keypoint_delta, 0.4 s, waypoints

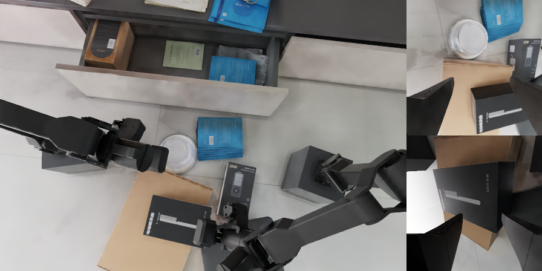R 24 757 -91, -59 80 8, 77 59 -22, 49. L -149 712 107, 32 95 3, 93 -30 -21, 71. Camera 970, 1 97 23, 100 -1 0

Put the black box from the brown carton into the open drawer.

R500500500496496500503502498 L493533394525478493523501502
